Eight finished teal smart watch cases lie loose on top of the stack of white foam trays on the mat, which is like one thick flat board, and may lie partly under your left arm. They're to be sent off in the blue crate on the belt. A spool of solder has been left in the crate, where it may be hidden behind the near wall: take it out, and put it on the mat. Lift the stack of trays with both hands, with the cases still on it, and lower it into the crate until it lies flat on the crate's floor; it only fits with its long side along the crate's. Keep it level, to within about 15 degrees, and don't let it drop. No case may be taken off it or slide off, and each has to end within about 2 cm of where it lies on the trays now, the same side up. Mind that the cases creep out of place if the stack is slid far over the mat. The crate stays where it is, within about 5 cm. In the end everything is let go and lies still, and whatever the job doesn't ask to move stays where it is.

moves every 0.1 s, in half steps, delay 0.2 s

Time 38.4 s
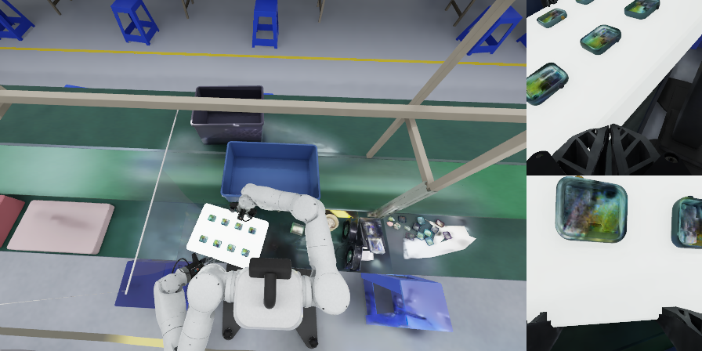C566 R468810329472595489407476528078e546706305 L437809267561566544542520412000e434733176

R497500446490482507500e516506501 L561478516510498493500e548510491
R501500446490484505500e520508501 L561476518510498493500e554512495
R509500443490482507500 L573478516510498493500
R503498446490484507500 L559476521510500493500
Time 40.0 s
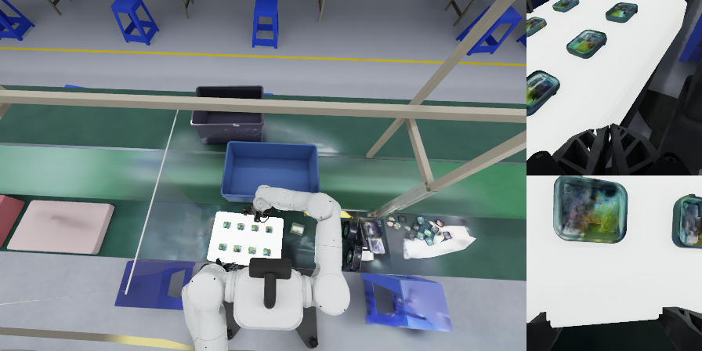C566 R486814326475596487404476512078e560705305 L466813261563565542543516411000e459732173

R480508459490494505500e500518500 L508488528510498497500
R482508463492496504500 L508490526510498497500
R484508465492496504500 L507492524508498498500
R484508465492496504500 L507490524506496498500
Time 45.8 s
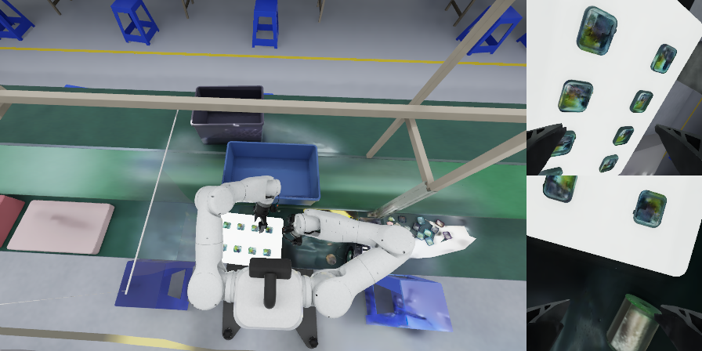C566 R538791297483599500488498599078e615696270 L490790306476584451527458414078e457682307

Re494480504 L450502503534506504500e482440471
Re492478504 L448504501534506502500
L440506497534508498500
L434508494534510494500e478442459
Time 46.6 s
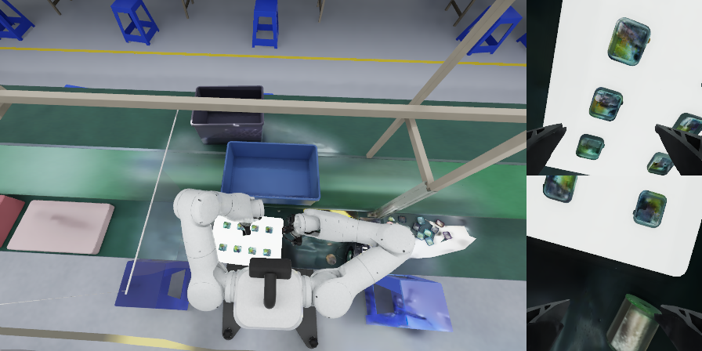C566 R538791297483599500488498599078e614693271 L468794309479598499517503402078e446661294

L435512488513514487500
L429514480509512487500
L429514480507512486500
L427514482507514484500e423500456
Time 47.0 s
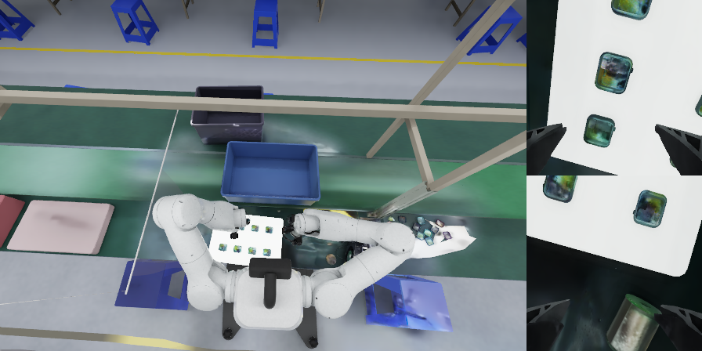C566 R538791297483599500488498599078e613691272 L456796307489599510509511401078e433659288

Re492480504 L425514480505512486500e431500456
Re490478505 L427514478503512486500
L427514482503514486500
L429512484503512486500
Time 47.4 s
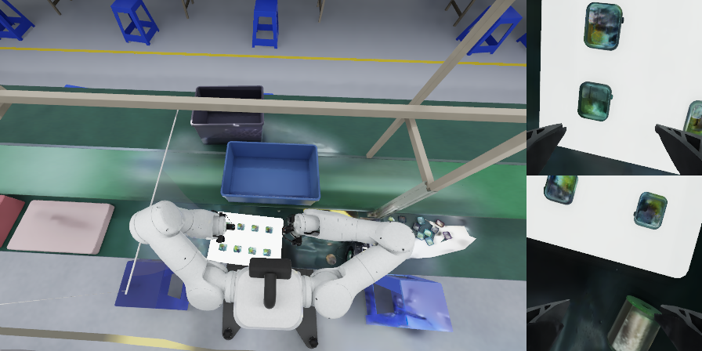C566 R538791297483599500488498599078e612690272 L443799305503599516498516401078e421659281

L449508491502504492500
L459506492502504496500
Re490480505 L466506496504508494500
Re490480505 L464508496502506494500
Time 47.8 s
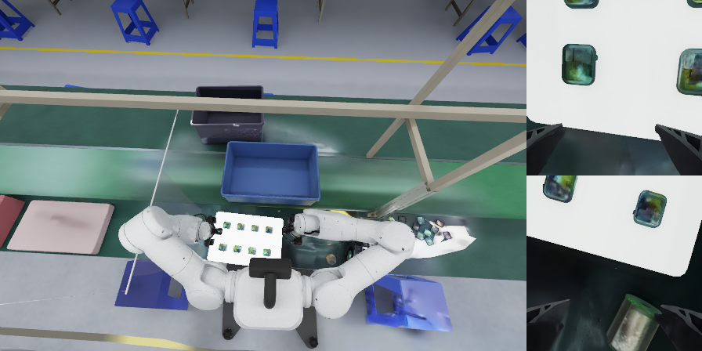C566 R538791297483599500488498599078e612688272 L433801302512598517492518402078e416659277

L470506496502504494500
L476504497502504496500
L480504497502504498500
L486502499502504498500
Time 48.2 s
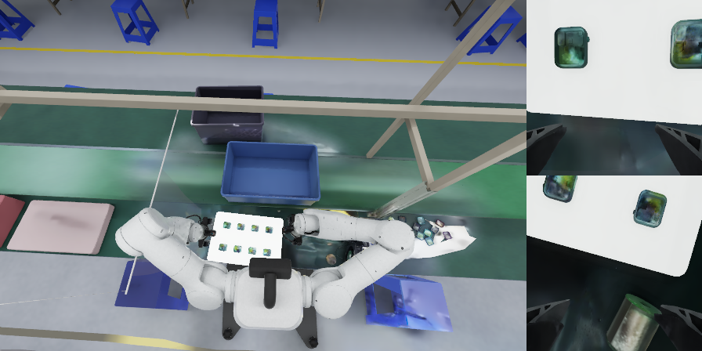C566 R538791297483599500488498599078e611687273 L427802301517597517488519403078e414660276

L488502499
Re490482505 L488502499500502498500
Re490480505 L490502499
L488504499500502498500
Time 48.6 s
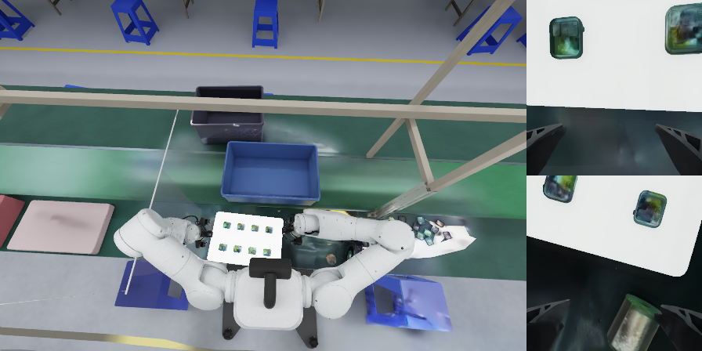C566 R538791297482598500489498599078e611686273 L425802301519597518486520403078e413660276

L492502498
L494502498
hold
hold
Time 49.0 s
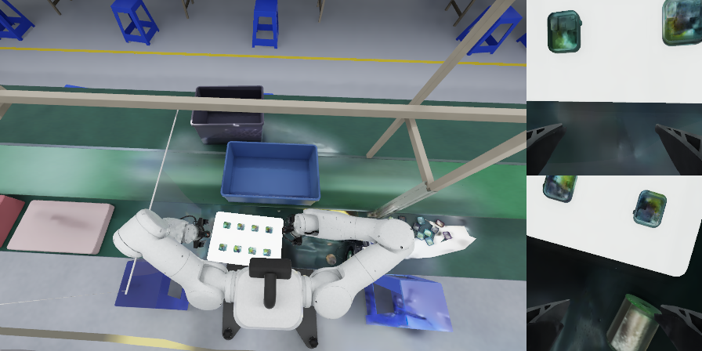C566 R538791297483599500488498599078e610684273 L423802301520596517486520403078e412661275

hold
hold
hold
R494502494498498502500e496496504
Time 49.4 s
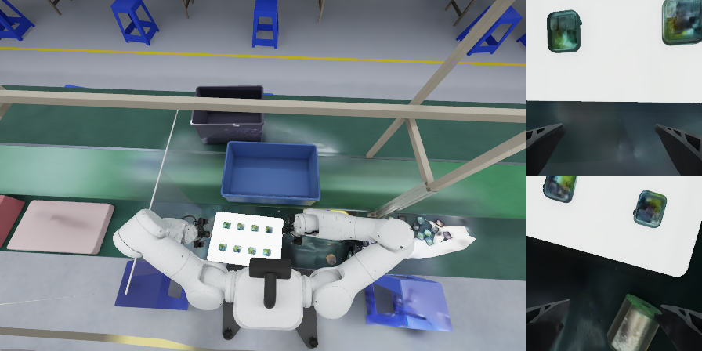C566 R538791297483599500488498599078e609683274 L423802301520596517486520403078e412661275

R479506483496496504500e481484517
R464512466492494506500e460470532
R455518451490492507500e437456546
R461524446490496505500e417448551
R473528451490504503500e403444548
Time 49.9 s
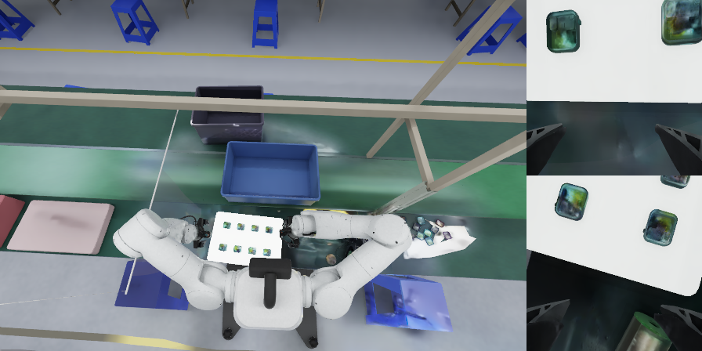C566 R531793291477597495486502599078e601678279 L423802301520596517486520403078e412661276

R490530465494512498500e392446542
R509532481502518492500e388450533
R526530498507522488500e391458522
R537524512509522485500e403468514
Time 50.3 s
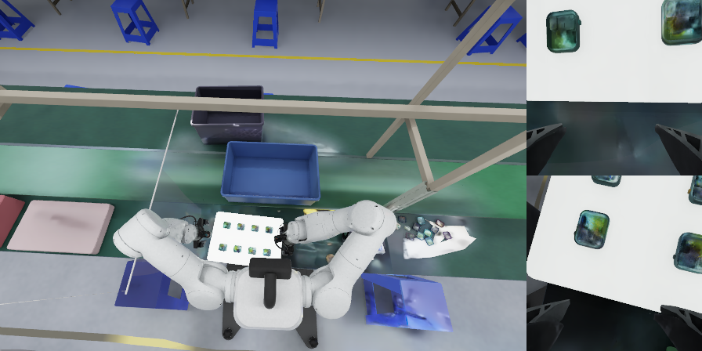C566 R526799284475597494495505600078e582669287 L423802301520596517486520403078e412661276

R537516518511518487500e424476506
R527508514508512492500e452486503
R514504503502504496500e480494501
R504500502
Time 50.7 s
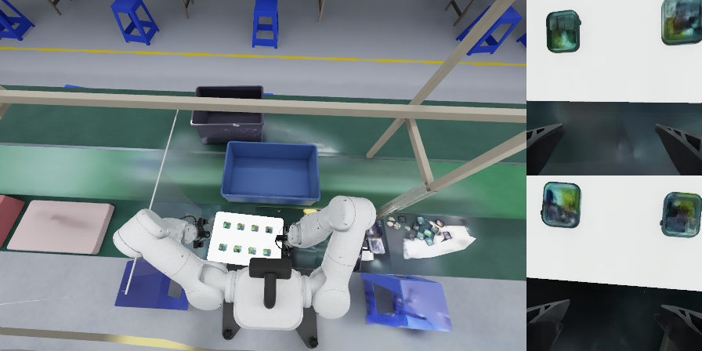C566 R532802287482598503509499600078e567663290 L423802301520596517486520403078e412661276

hold
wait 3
R494514500506500500500 L504514502500502498500
R490528501512500501500 L508526502500502496500
R486542493516500503500 L514540499500500494500
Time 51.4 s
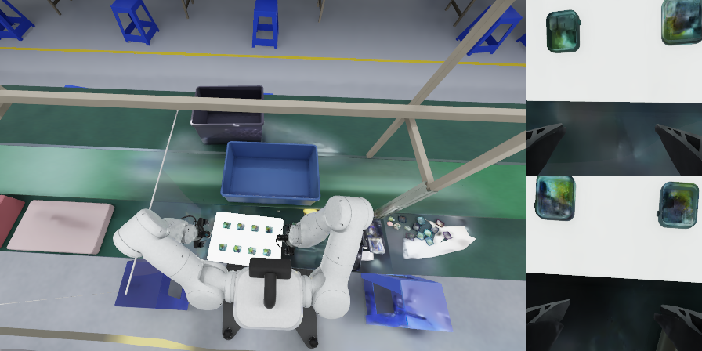C566 R532803289483598506510496599078e565665291 L423803301520596517485520403078e411663276

R483548491516500503500 L514546499
R489534485508500502500 L510532499
R485528489506498502500 L514524501500502496500
R480524497508500504500 L518524501
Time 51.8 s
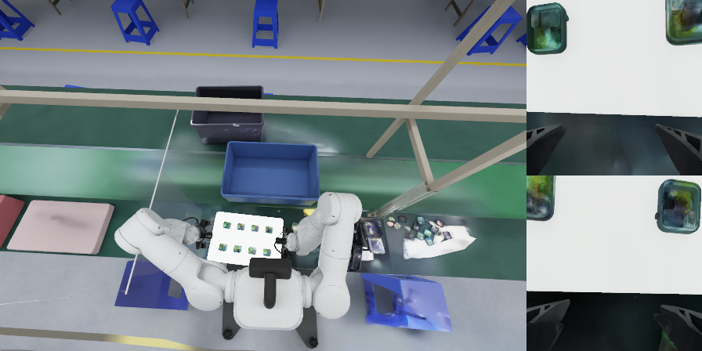C566 R530811289481597517510485598078e562674297 L426811301523596517486520403078e407669279

R480526495508500504500 L518524499
R488518495 L514514499
R486508495 L514504501
R482500501 L516500501
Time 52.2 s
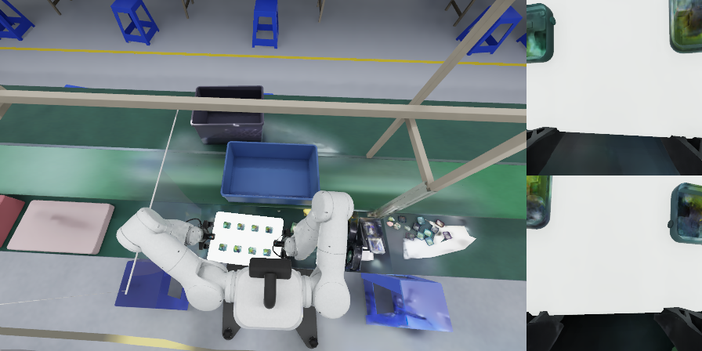C566 R527815289480595522510479597078e559680300 L428815300524596517486521403078e405673280

R484498501 L520498499
R484498501 L520496499
R480498501 L524496497
R478498501 L526496496
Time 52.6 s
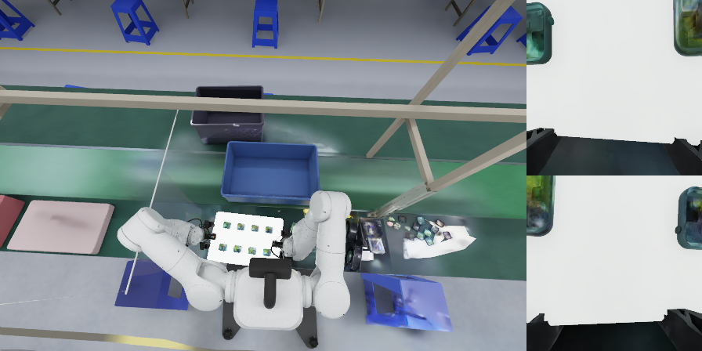C566 R526815289481596522510479597078e558681301 L429815301523596517486521403078e405674281

R474496502 L530494496500502494500
R470496504 L534494496500502492500
R470496504500498506500 L534494496500504492500
R472496502500498508500 L532494496500504494500
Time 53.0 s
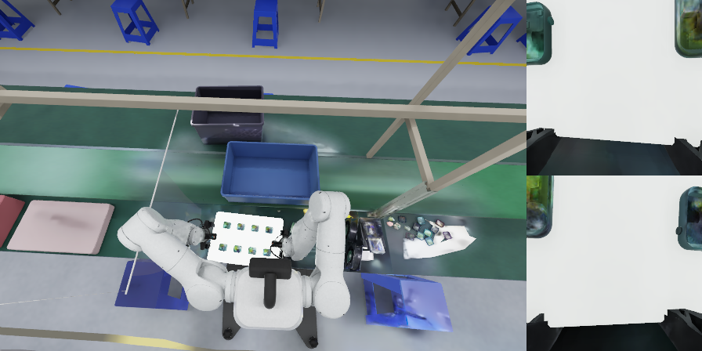C566 R526815289483596522511479597078e558682301 L429815301522596517487521403078e406674281

R472494502500498508500 L532494496500504492500
R472494502500498508500 L534494496500504492500
R472494502500498508500 L532494496500504492500
R472496502500498508500 L532494496500502492500
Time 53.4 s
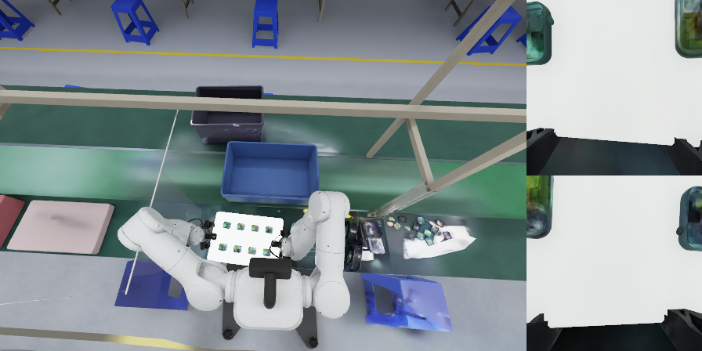C566 R526815289484596522510479597078e557681301 L429815301521596518487521403078e406673281

R472496502500498508500 L534494496500502492500
R472494504502498508500 L534494494500504492500
R470480506502498508500 L534480496500504492500
R468464508500498508500 L536464498500502492500
R471446526500496508500 L536448506498500492500
R472436542502494508500 L537438514497500490500
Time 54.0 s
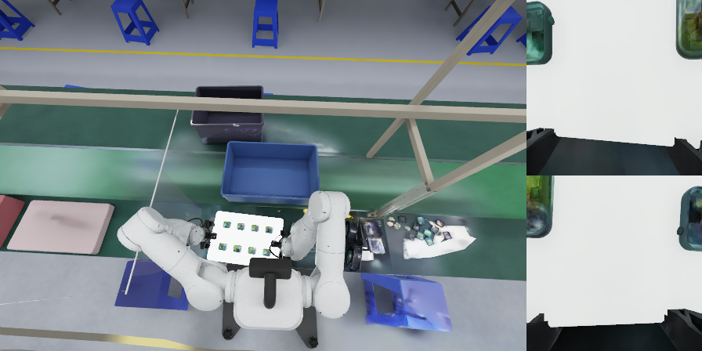C566 R526813289484596521511480597078e558678299 L429813302520596518487521403078e407670280

R473430560505492510500 L538434528499498490500
R474428566503492510500 L538434530499498490500
R482426565502492508500 L544430532499498490500
R486424561504492508500 L550426529499500490500
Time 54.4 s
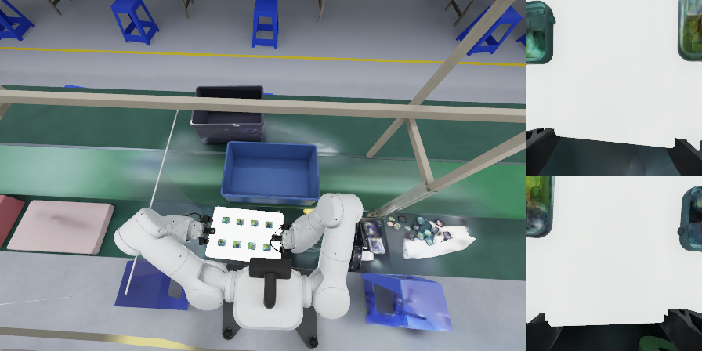C566 R526802297483597519508482598078e563665291 L429801307519597517491519402078e412661275

R498418542504494508500 L561420516499502490500
R505412524504496508500 L570416504499504490500
R515412511504496508500 L580416495501504490500
R518412507504496508500 L582418493501506490500
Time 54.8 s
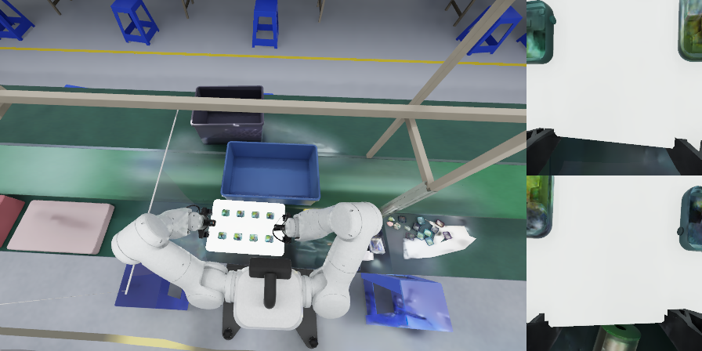C566 R530788304482597518506483598078e569653278 L432787311519597517493518402078e419651268

R517420509502498508500 L582424499501506490500
R513426515504498508500 L578430505501506490500
R503442522505498510500 L567448512501506490500
R494456526505496510500 L559462517501506490500
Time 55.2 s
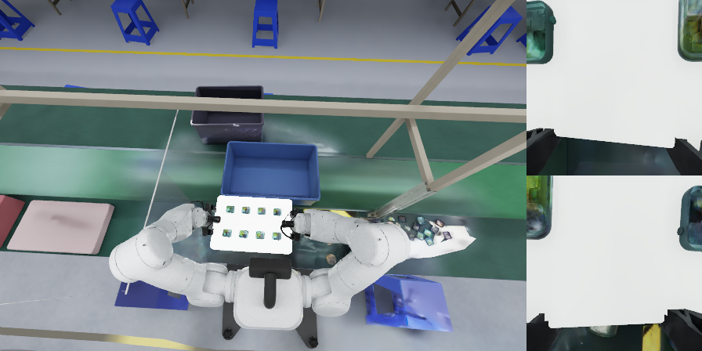C566 R539774305483597518506482598078e575645263 L441772312519597517494518402078e426643258

R481474519503496510500 L547478509500506492500
R473484510503496510500 L536490500500506492500
R470490502501496510500 L534496492499504490500
R470490502501496510500 L534498492499504490500
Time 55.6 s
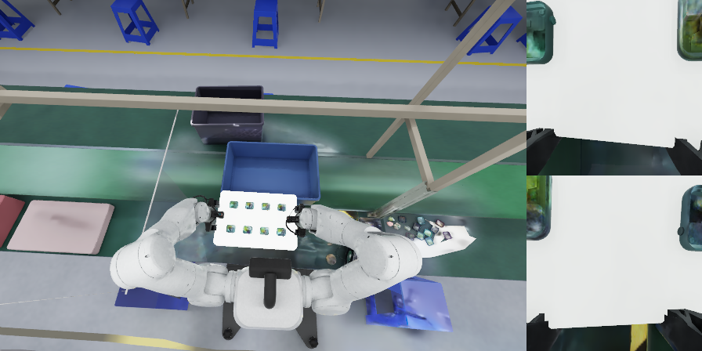C566 R542769308484597519506481598078e577643257 L444768315519597518493519402078e429642255

R470492502503496510500 L534498492499504490500
R470492502503496510500 L533498490499504490500
R470492500501496510500 L533498490497504490500
R470492500501496510500 L533498490497506490500
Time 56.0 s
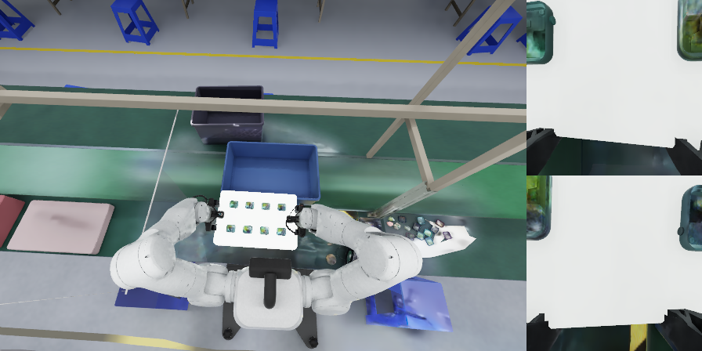C566 R542769308484597519506481598078e577643256 L444768315519596518493520402078e429642255

R470492502503496510500 L533498490499506490500
R470492502503496510500 L534498492499504490500
R470492502501496510500 L533498490499504490500
R470494500501496510500 L533498488497504490500
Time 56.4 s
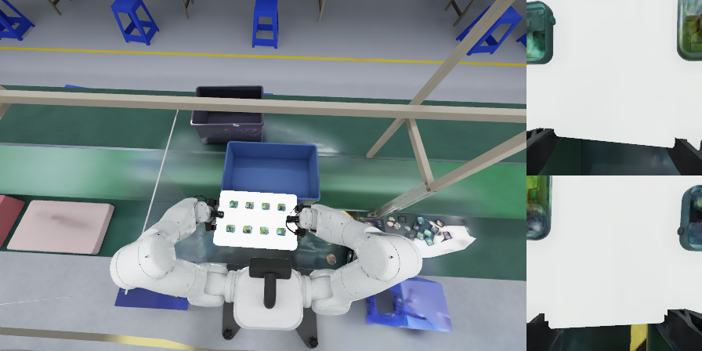C566 R542769308484597520506481598078e577643256 L444768315519596518493520402078e429642255

R470494500501496510500 L533498488497504490500
R470494500501496510500 L533498490497504490500
R478492529503494510500 L541498518499504490500
R485492557503494510500 L549498545499506490500
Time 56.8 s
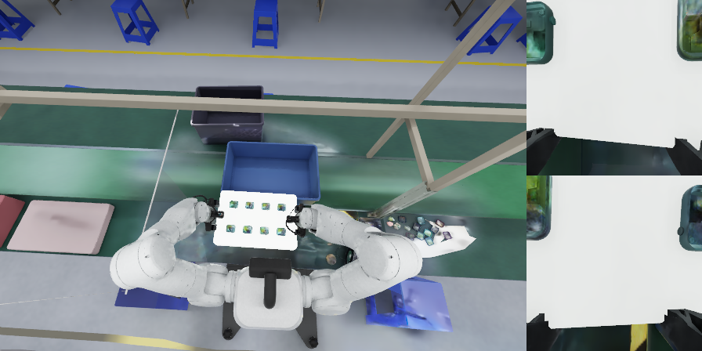C566 R542769308484597519506482598078e577643258 L444768315519597518493519402078e429642257

R490492573503496510500 L554498561500506492500
R490494571503496510500 L556498563500506492500
R488494571503496510500 L556498563500506492500
R486492571503496510500 L556496561500506492500
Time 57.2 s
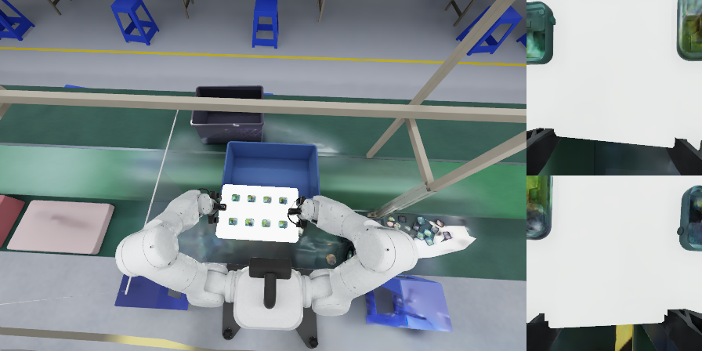C566 R545769320483597520505481598078e577645262 L448768327520596518494520402078e429644264

R486492573503496510500 L556496563500506492500
R486492573503496510500 L558496565500506492500e499526546
R479494545502496508500 L550496537499506490500e496518528
R479494547502496508500 L552496537499506490500
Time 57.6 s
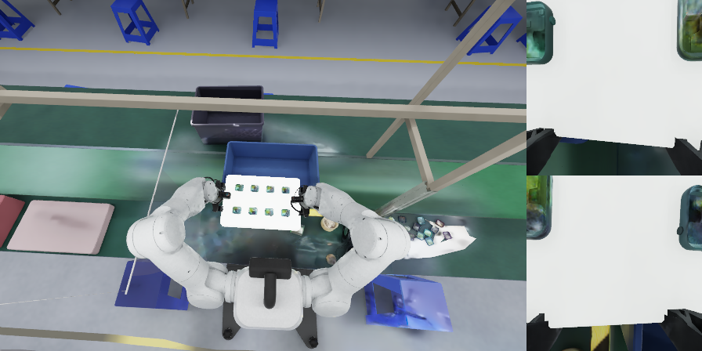C566 R549768334483596520506481598078e577649269 L451768341519596518494520402078e431648273

R479494559503494510500 L557496551499506490500
R482490575505494510500 L562494567502506492500
R475492546502496508500 L554494537500506492500
R473492548502496508500 L554494537500506492500e502522528
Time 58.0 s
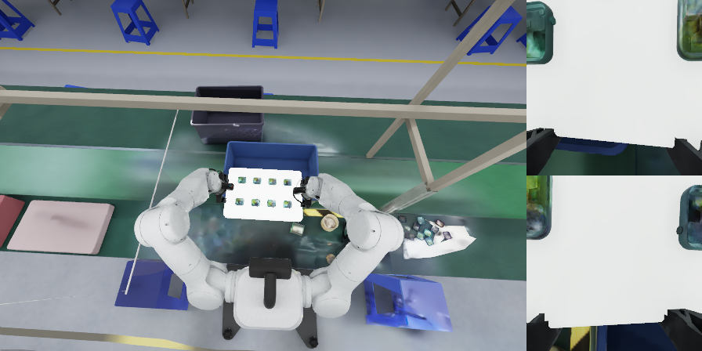C566 R552768345483596521506480598078e576652275 L454768352520596519494520402078e432652280

R473492560501494510500 L557494551500506492500e502530536
R476490576503494510500 L562492567501506490500
R471492548503494510500 L556494539499506490500
R469494548503494510500 L556494539500506492500
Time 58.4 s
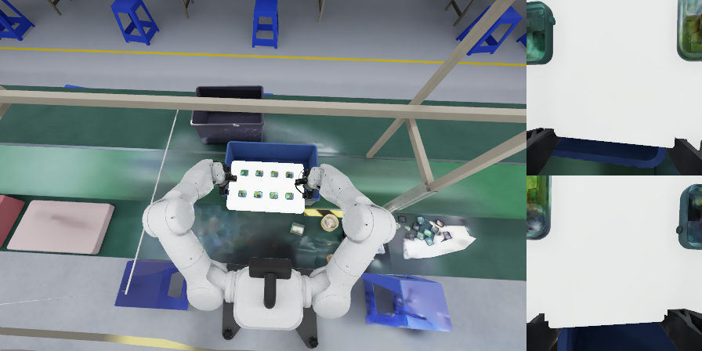C566 R555768356483596521506480598078e575657281 L458768363520596519494521402078e434657287

R472492562503494510500 L561494553500506492500
R474492576502494508500 L566492568502508492500
R467494548502494508500 L558494539500508492500
R467502548503494510500 L558500539499506490500e510536529
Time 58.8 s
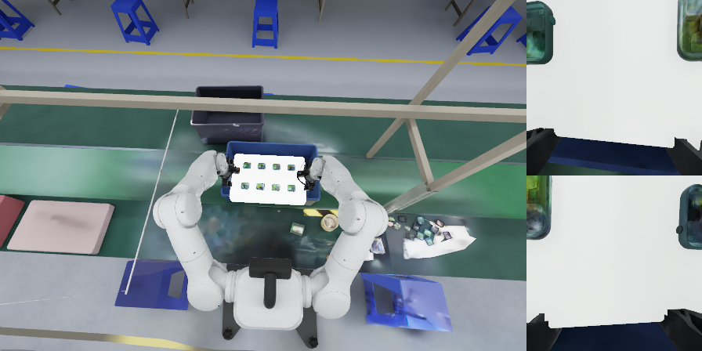C566 R558768367483596521506480598078e574663287 L460768373519596519494521402078e437663294

R471508560501494510500 L563508550499506490500e514552539
R474510574503496510500 L566512562499506490500
R467536554503496510500 L559534545500506492500
R464558534503496510500 L556556525500506492500
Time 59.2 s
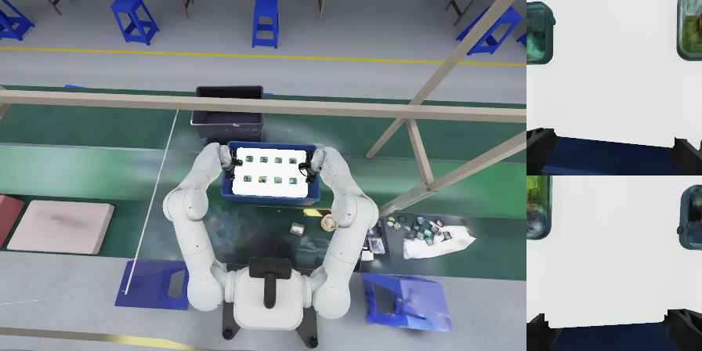C566 R561770378483596521506480598078e572672293 L463770384520596519494521402078e439672300

R459566520501494510500 L553566511498508492500
R459566512501494510500 L550566503499508490500
R456568507503496510500 L548568497499506490500e497550516
R454572501500496508500 L547572489498506492500e497552514
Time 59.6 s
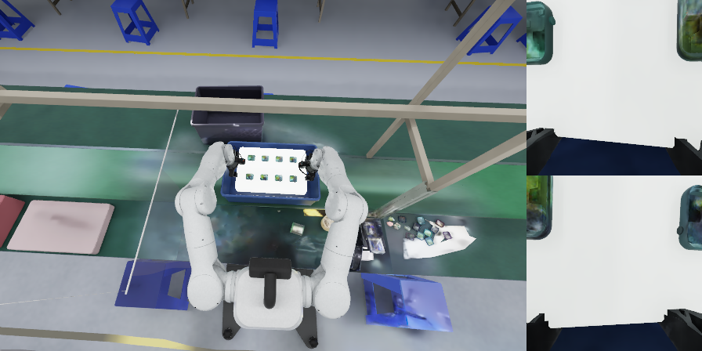C566 R563783383483596521506479598078e571683299 L465783389520596520494521402078e442683306

R456540503500494508500 L548540491497506490500
R456540505500494508500 L548540491497506490500
R456552507502496508500 L548552495500506492500
R456568501500496508500 L547568489498506494500
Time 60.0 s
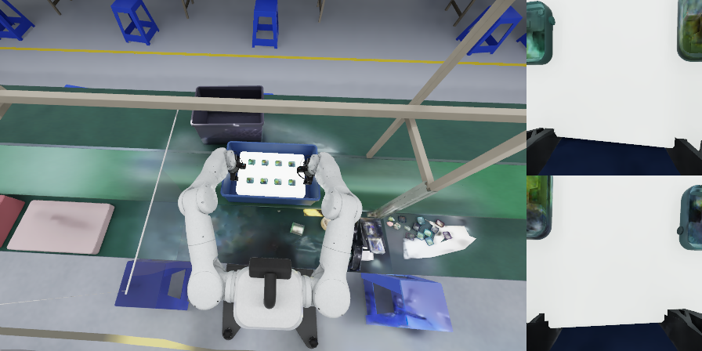C566 R562794383483596521505480598078e570691302 L465794390519596520494521402078e442691309

R458546500500496508500 L549544489498506492500
R456534505502496508500 L550532493500506492500
R456530507502496506500 L550530495500506494500
R458532502500496506500 L550530491500506494500
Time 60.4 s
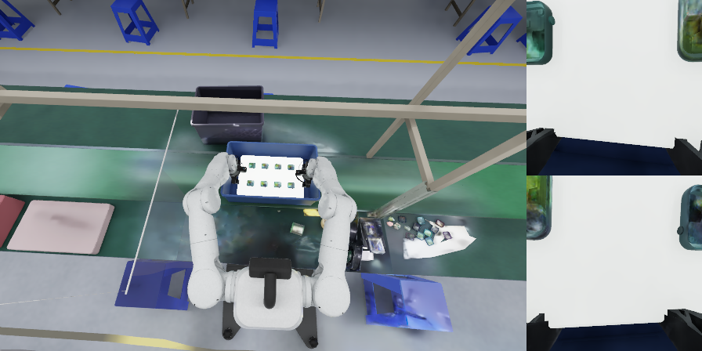C566 R562805382484596521506480598078e569698303 L464804389518596520494521402078e443698310

R456526503500496508500 L548524491500506494500e506524504
R456520503502496508500 L548520493500506492500e506522502
R456514505502496508500 L550514493497506490500
R456508505502494508500 L548510493497506490500
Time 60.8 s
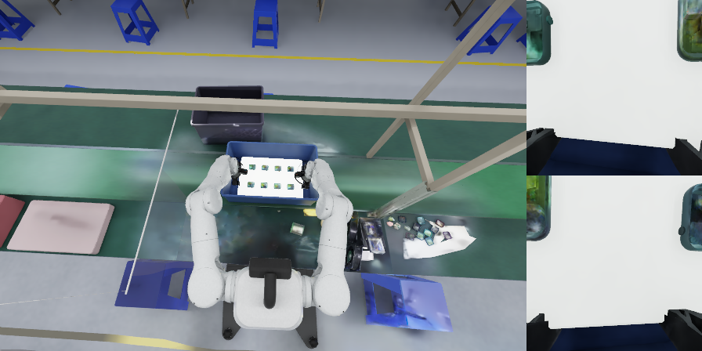C566 R562811382486597521506480598078e568703304 L464810389516597520493521403078e444702311

R458508502500496508500 L550508491498506492500
R458506504500496508500 L552508491498506492500
R458506504500496508500 L552506493500506492500
R458506502502496508500 L550508491500506492500
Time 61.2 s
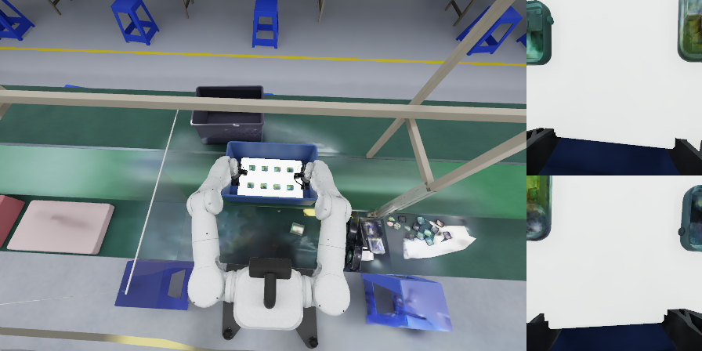C566 R562813382486597521505480598078e568705304 L464813389516597520493521402078e444705311

R458506502502496508500 L550506491498506492500
R458502500500496508500 L549504489498506492500
R458500500500496508500 L550500491498506492500
R458500500500496508500 L550498491497506490500
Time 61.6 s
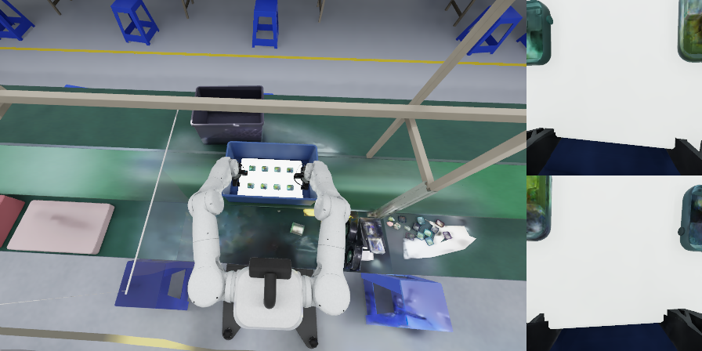C566 R562814383486597521505479598078e567706304 L464814389516597520493521403078e444706311

R458500500500496508500 L550498491497506490500
R458500500500496508500 L550496491497506490500
R458500500500496508500 L550496491500506492500
R458500500500496508500 L550496491500506492500
